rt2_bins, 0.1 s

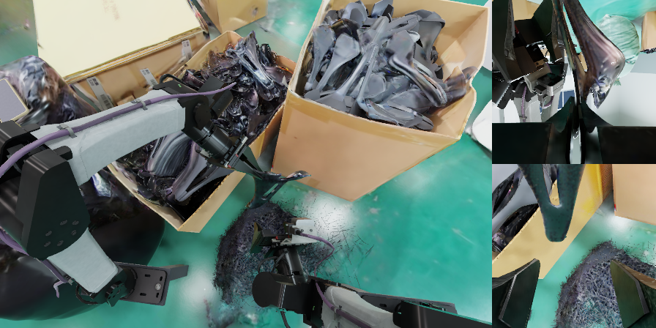R 172 -19 444, 90 25 -34, 14 -94 -31, 79. L 266 27 577, -33 -67 -67, 89 -45 2, 4. Camera 96 10 1063, 37 9 -93, 10 -99 -5

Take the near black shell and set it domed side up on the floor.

0 128 128 128 129 128 128 24 128 128 128 128 128 128 255
